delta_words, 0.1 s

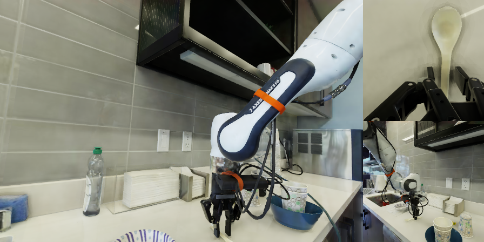R 139 271 544, 2 100 -1, -96 1 -29, 30. Camera 289, -1 -8 100, 100 -7 0

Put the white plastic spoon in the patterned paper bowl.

R down 6 near 1 tipaway 1 ccw 1 tipleft 1 open 1
